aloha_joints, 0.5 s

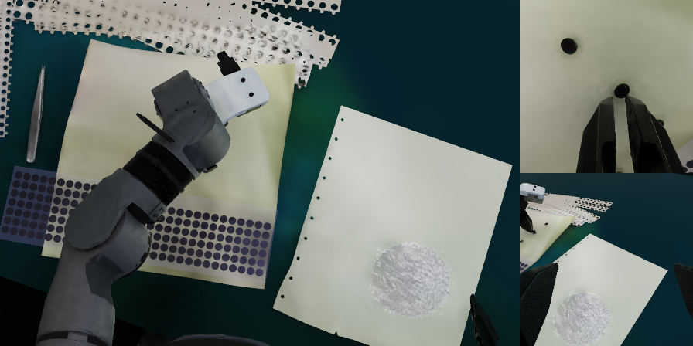R joints 22 -20 -68 -36 32 43 74, 166 -275 175, 88 40 -26, 40 -92 -6, 82. L joints -76 15 -51 45 6 69 -63, 349 64 19, 8 -10 -99, -83 -56 0, 8. Camera 103 -18 960, 21 2 -98, 8 -100 0
[-1.321, 0.269, -0.894, 0.790, 0.097, 1.208, -1.094, 0.10, 0.389, -0.353, -1.183, -0.621, 0.552, 0.752, 1.289, 1.00]

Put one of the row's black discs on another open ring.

[-1.316, 0.267, -0.886, 0.788, 0.097, 1.216, -1.089, 0.28, 0.389, -0.353, -1.183, -0.621, 0.552, 0.752, 1.289, 1.00]
